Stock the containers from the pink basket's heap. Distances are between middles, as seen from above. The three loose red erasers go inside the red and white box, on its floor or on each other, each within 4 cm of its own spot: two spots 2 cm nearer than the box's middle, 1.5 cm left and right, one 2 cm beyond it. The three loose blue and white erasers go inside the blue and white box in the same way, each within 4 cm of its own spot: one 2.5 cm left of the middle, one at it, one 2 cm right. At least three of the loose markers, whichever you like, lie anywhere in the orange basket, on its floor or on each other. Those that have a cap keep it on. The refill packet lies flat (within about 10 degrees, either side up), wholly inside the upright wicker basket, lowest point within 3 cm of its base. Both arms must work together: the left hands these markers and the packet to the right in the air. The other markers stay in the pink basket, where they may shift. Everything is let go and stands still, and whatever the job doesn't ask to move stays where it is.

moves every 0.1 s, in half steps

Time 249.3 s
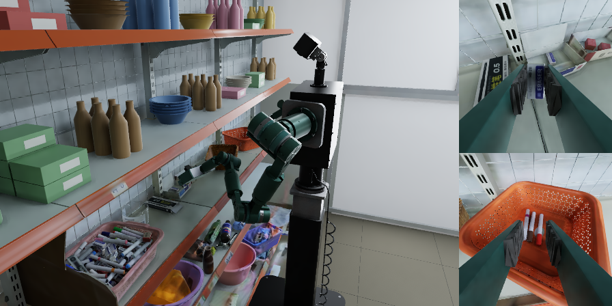C520 R535658813428558538547501588028e604653728 L441668618437561548563504578020e511653522

L501500513
L502498514502500499490
L504500518e480492505
L504500518502498499490e477492502
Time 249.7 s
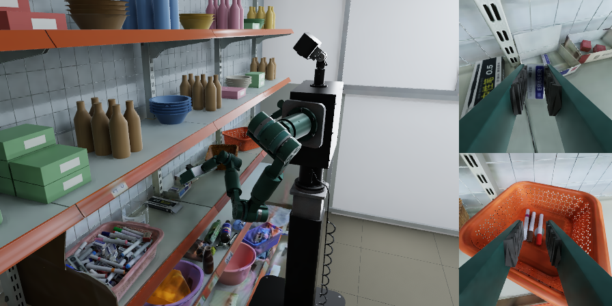C520 R535658813428558538547501588028e604653728 L442668622437560549563502578020e509652524

L500500515
L502500514
L504500514502500499490
L501500513e484494499
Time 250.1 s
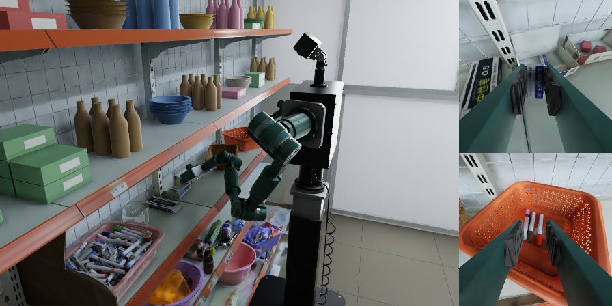C520 R535658813428558538547501588028e604653728 L443669624437560549562502578020e508652525

L501500511e479494499
L502500508
L501500506
L501500506
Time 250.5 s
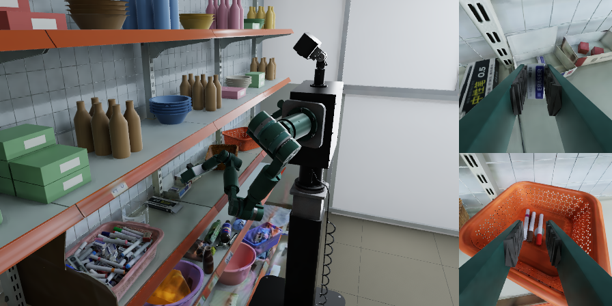C520 R535658813428558538547501588028e604653728 L443669626437560549562502578020e505650526

L501500506503500501490e485496496
L502500508e480494496
L501500506
L502498508
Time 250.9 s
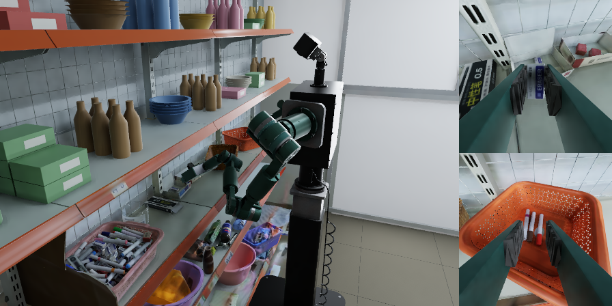C520 R535658813428558538547501588028e604653728 L443669628436559549562501578020e503650526

L502500508
L502500508
L502500508502498499490e486494502
L502500508e482492500
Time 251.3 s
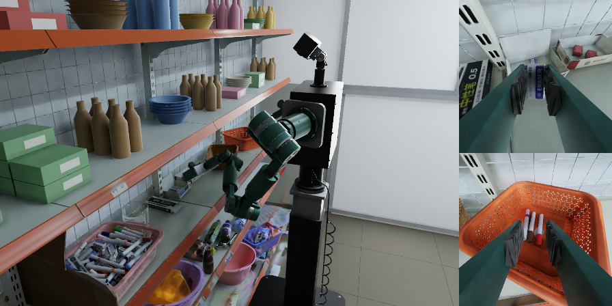C520 R535658813428558538547501588028e604653728 L444668630437559550562500579020e502649527

L501500506
L500500504
hold
hold
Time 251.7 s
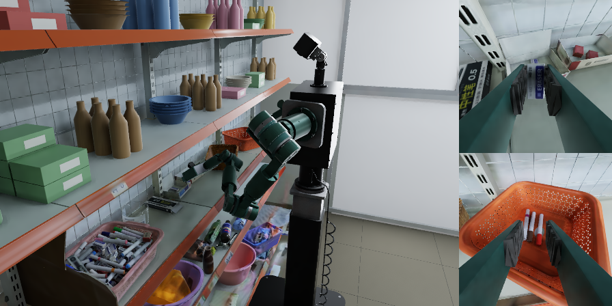C520 R535658813428558538547501588028e604653728 L443669630436559550562500579020e501648528

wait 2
L493504510499498498490
L487506519496494497490
L488504521496494497490
L488504521496494497490
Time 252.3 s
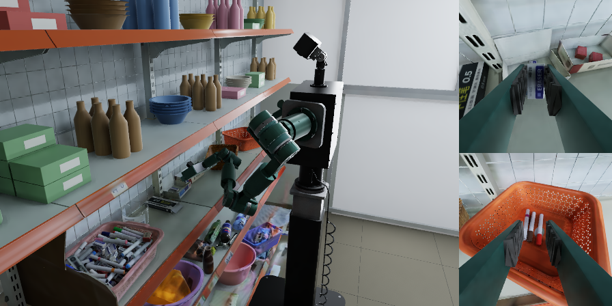C520 R535658813428558538547501588028e604653728 L441670634436561546559501581020e500645533

L485506520496494497490e479474530
L486504522496494497490e475472527
L485504520496494497490
L487504519496494497490
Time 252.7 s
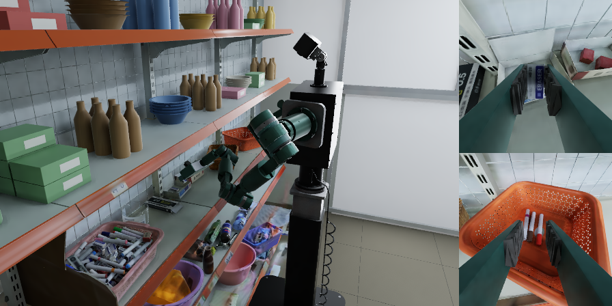C520 R535658813428558538547501588028e604653728 L438672638435564541554502584020e497640540

L490506520496494497490
L489508523498494496490
L489508523498494496490e482468528
L488510521496494497490e480464529
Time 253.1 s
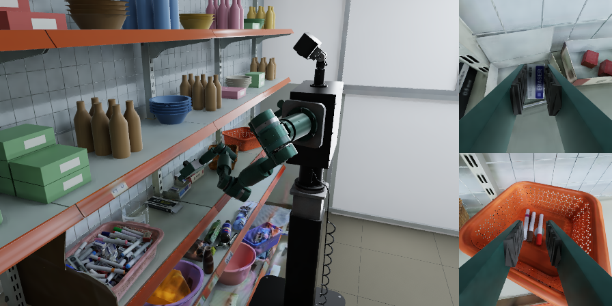C520 R535658813428558538547501588028e604653728 L436674643435567536550502586020e496634547

L487506519496496497490
L491508518
L494510516499498498490
L493510514497496499490
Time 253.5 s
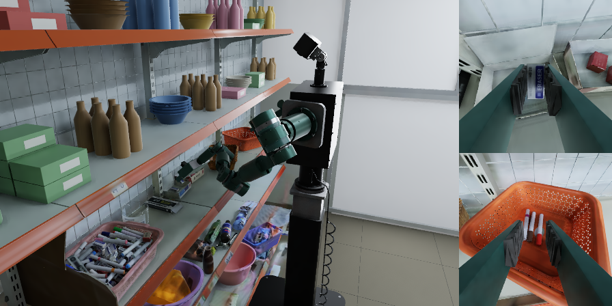C520 R535658813428558538547501588028e604653728 L433676646435569533548503588020e495630552

L493508514499496498490e492474521
L497508512e488474517
L494506511497498499490
L496506506
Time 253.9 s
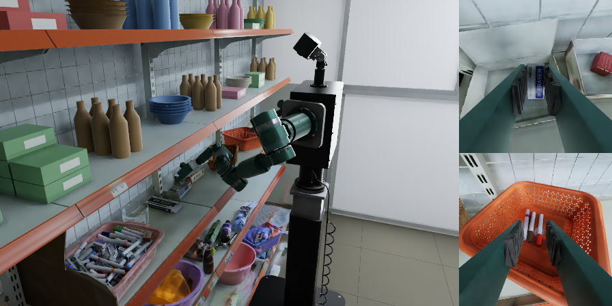C520 R535658813428558538547501588028e604653728 L432679648435570530546504589020e495625556

L498504505
L497508504
L499510503
L499510503499498498490e491488504
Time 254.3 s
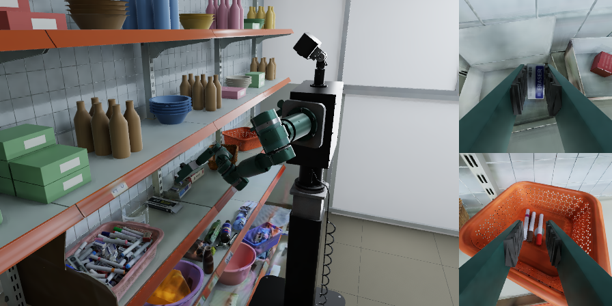C520 R535658813428558538547501588028e604653728 L432680649435570530545504589020e496625557

L499508503e489486505
L496504502
L498506501
L499508503
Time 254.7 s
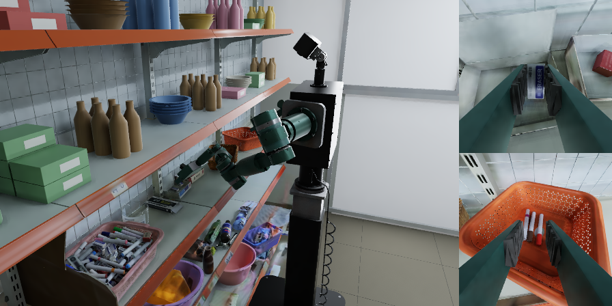C520 R535658813428558538547501588028e604653728 L431682649435570529545504589020e495623558

L498508501
L500508500
L500508500e490492498
L500508500e488492499
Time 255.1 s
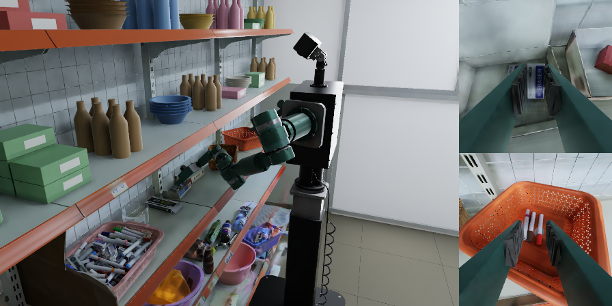C520 R535658813428558538547501588028e604653728 L432684649436571530545503589020e495622558

L499508498
L499504498500500500514
L500502500500500500510
L500500500500500500506
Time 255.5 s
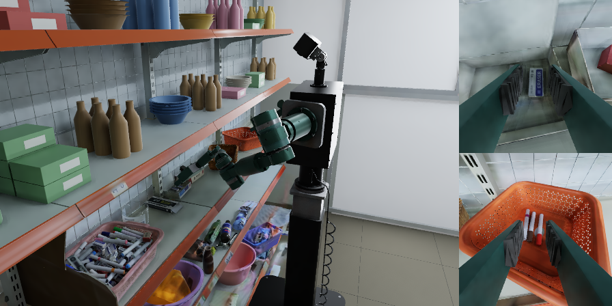C520 R535658813428558538547501588028e604653728 L431684649436570530545504589030e494622558

hold
hold
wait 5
L500488500503500505500
L500476500505500511500
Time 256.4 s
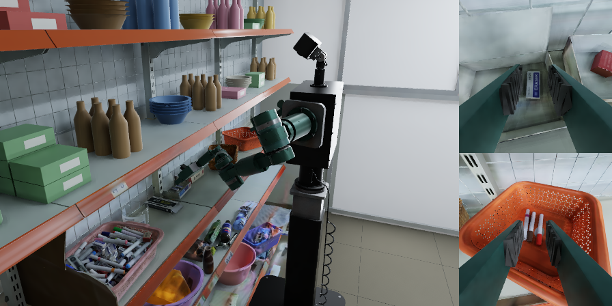C520 R535658813428558538547501588028e604653728 L432681650434568532545503589030e493623557

L498476496505500511500
L502480490504502509500
L508482483504504509500
L509482481504504509500
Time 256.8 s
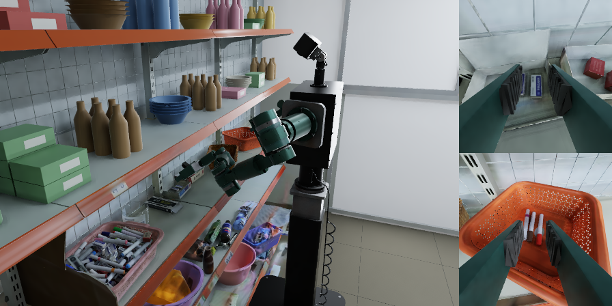C520 R535658813428558538547501588028e604653728 L433676648430562536547503588030e490626551

L508484479503504507500e470508468
L504490485e475500479
L503492483502502504500
L510488480504504505500
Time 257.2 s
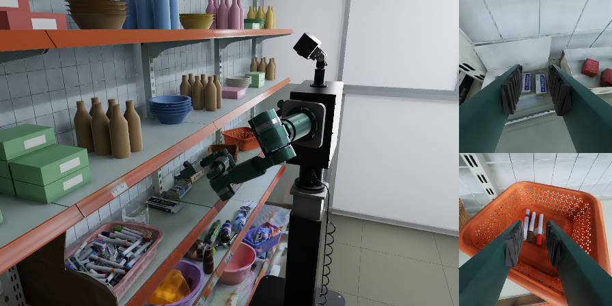C520 R535658813428558538547501588028e604653728 L435673645428558539550502587030e485628545

L514490478504504505500
L509492476503504505500
L509492481502504504500
L510492480503504501500
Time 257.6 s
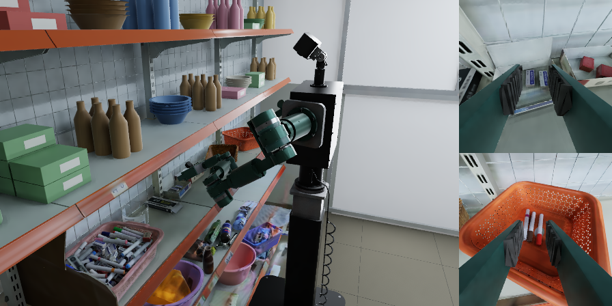C520 R535658813428558538547501588028e604653728 L437672640428555543552502585030e483631538

L513494476504506503500
L511496475502506504500
L511496475501504502500
L510494480503504501500
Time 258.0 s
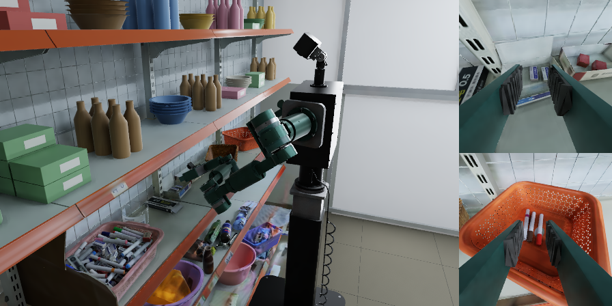C520 R535658813428558538547501588028e604653728 L440670635429553547555501583030e480634531

L510496478503504501500
L510496473501504502500
L510496473501504502500
L508496474503504501500
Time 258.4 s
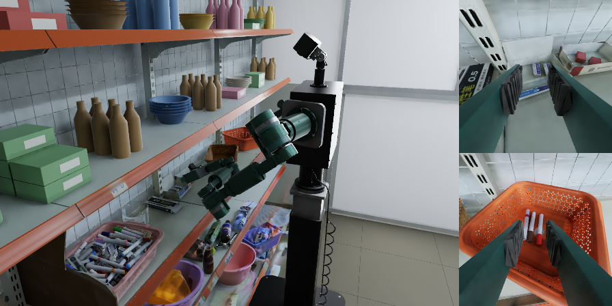C520 R535658813428558538547501588028e604653728 L443669630430551550558500581030e479636524

L508498479
L505496478501502502500
L503496474
L503498472501500502500
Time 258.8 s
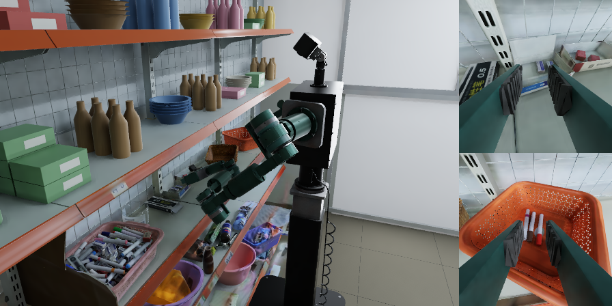C520 R535658813428558538547501588028e604653728 L444668625431550552559499580030e478637519

L503496472
L502498477503500501500
L499498478
L497498475502498499500
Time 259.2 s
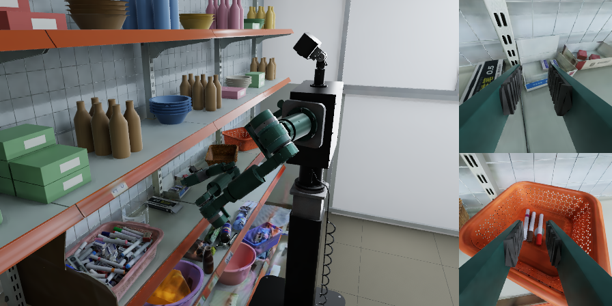C520 R535658813428558538547501588028e604653728 L444668620430549552559499580030e478639513

L498498472e509512476
L498498472500498500500e509512476
L498498477501498502500
L495498476501496502500
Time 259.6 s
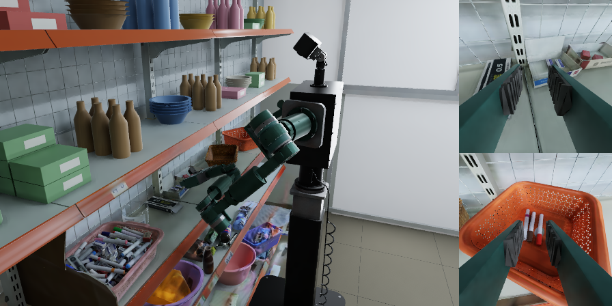C520 R535658813428558538547501588028e604653728 L444667615429548552558498581030e479640509

L494500474502496499500
L494498474502496499500
L494498472500496500500
L494498474500496500500
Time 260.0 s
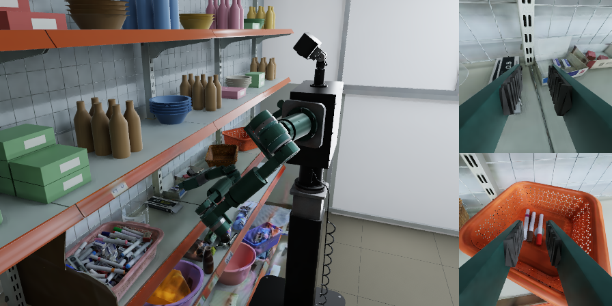C520 R535658813428558538547501588028e604653728 L443666609428548550556497583030e479641504

L494498474502496499504
L494498474502496499500
L494500472501496502500
L494498472503496501500
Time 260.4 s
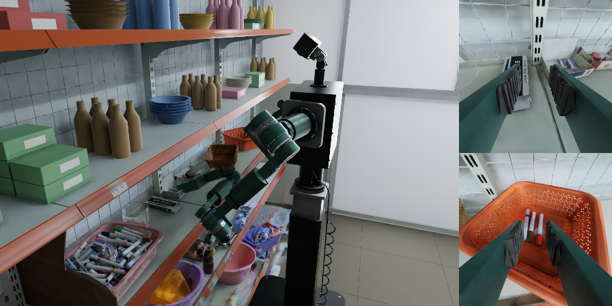C520 R535658813428558538547501588028e604653728 L441666603426547549553496585033e479641500

L494498474502496499500
L494498474500496500500e512508483
L494498474500496500500e513510481
L494500472502494499500
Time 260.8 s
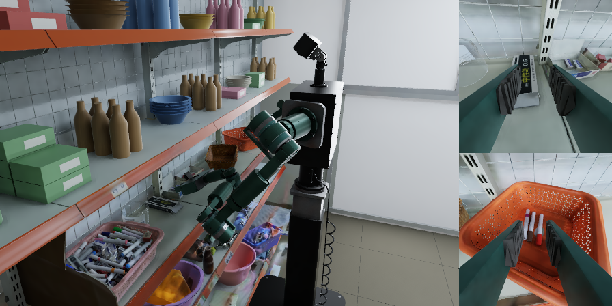C520 R535658813428558538547501588028e604653728 L440665598425547547550495586033e481643495

L494498472
L495498476500496500500
L494498474
L494498472502496499500
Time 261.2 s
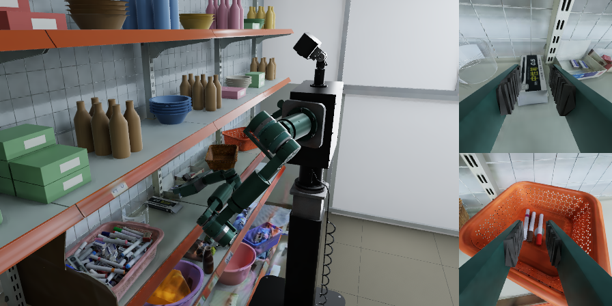C520 R535658813428558538547501588028e604653728 L439665592424547545548494588033e481643491

L494500472503496501500
L496498473501496502500
L495498476500496500500
L494498474502496499505
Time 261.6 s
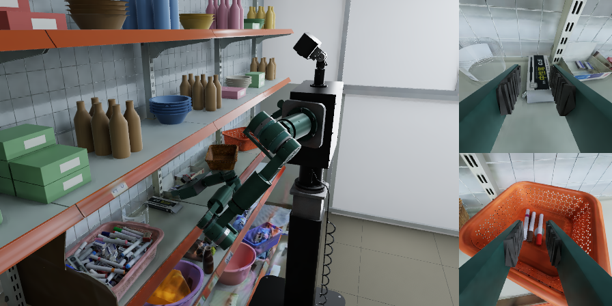C520 R535658813428558538547501588028e604653728 L438664587422546543546493589035e482643487

L494498472502496499505
L494498472500496500500
L494498472500496500500e515506480
L495500476502496499500e517508479
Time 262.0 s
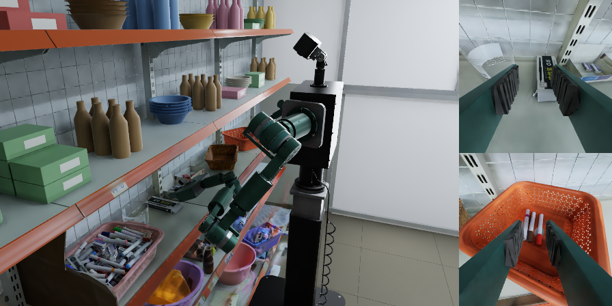C520 R535658813428558538547501588028e604653728 L436664580421546541542493590038e483643482

L497500475502496499500
L496498473503496501500
L494498472
L494498472500496500500
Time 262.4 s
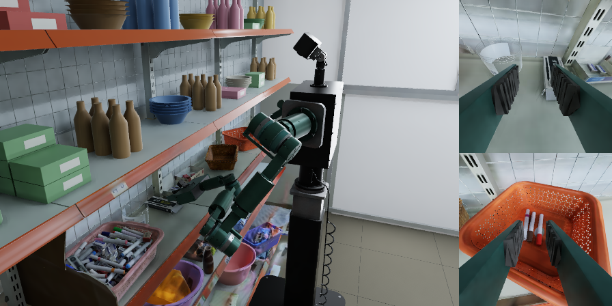C520 R535658813428558538547501588028e604653728 L435664575420545539540492591038e485643477

L495498476e513504485
L495498476502496499500
L496500473502494499500
L494498474
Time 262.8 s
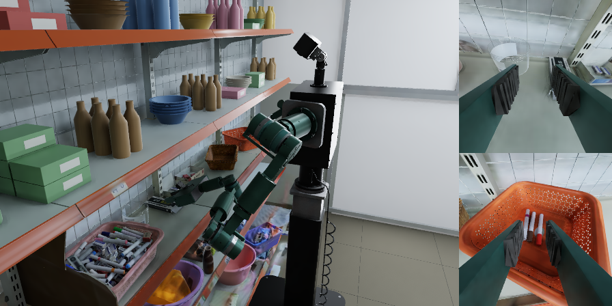C520 R535658813428558538547501588028e604653728 L434663569419545537537491592038e487643473

L494498474501496502500
L494498474
L495498476502496499500
L494498472e518504478
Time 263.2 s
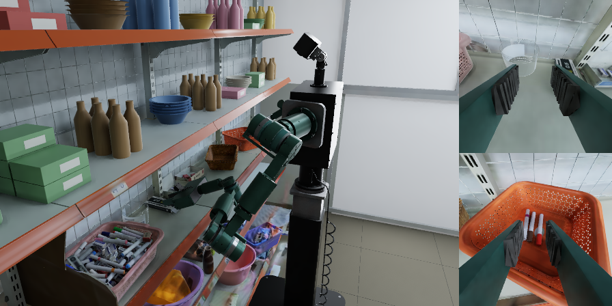C520 R535658813428558538547501588028e604653728 L433663563417544535534490593038e488642469

L495498471500496500500e522504476
L498500472
L496498478502496499500
L494498474503496501506
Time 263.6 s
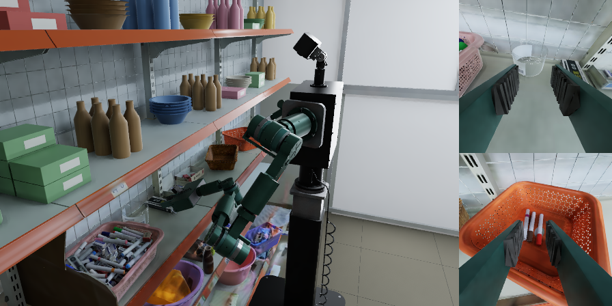C520 R535658813428558538547501588028e604653728 L432662558416544533531489594040e491641464

L494498474501496502506
L494498472
L495496471502496499500e520500477
L495498476e525504482
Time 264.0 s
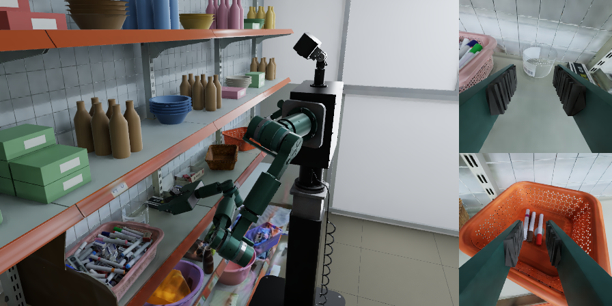C520 R535658813428558538547501588028e604653728 L431661551415543531528488595043e493640459

L498500477502498499500
L496498473500496500500
L494498474500496500500
L494498474503496501500
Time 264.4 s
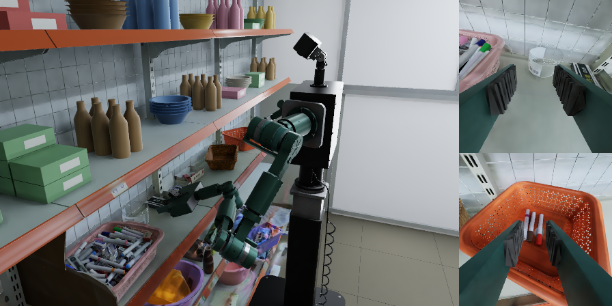C520 R535658813428558538547501588028e604653728 L430661546415543529526487596043e495639455

L495498476
L497500475500496500500e520498482
L496498473e523500483
L496498473502496499500
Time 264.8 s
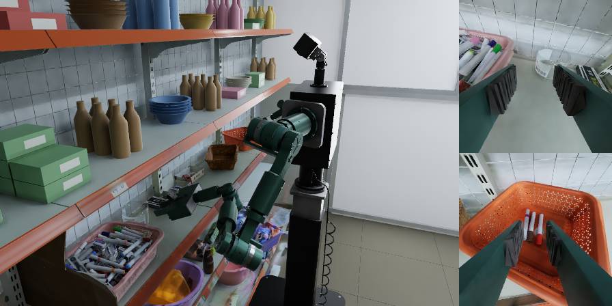C520 R535658813428558538547501588028e604653728 L429661541414543527523486596043e498638451

L496498473
L495498476500498500500
L495498476500496500500
L496498473503496501500e518496483
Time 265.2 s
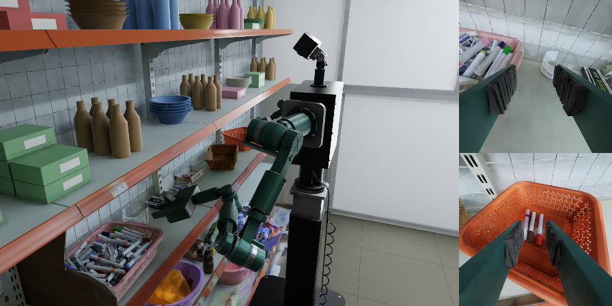C520 R535658813428558538547501588028e604653728 L428660535413542525521485597043e500636447

L496498473503496501500e522496481
L496500473
L495498476500496500500
L495498476500496500506
